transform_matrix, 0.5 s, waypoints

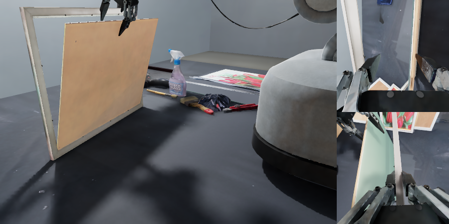R 554 149 382, -16 65 -74, 98 20 -4, 14. L 452 287 336, 58 -6 -81, -81 -18 -56, 69. Camera -171 845 383, 56 -75 -36, -80 -60 0
right matrix: -0.125 0.979 -0.162 0.554 0.730 0.201 0.653 0.149 0.672 -0.037 -0.740 0.382; gripper: 0.014
left matrix: 0.108 -0.807 0.581 0.452 -0.983 -0.176 -0.061 0.287 0.151 -0.564 -0.812 0.336; gripper: 0.069

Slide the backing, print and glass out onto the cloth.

right gripper: 0.000
left matrix: 0.138 -0.914 0.381 0.445 -0.976 -0.191 -0.103 0.288 0.167 -0.358 -0.919 0.330; gripper: 0.023
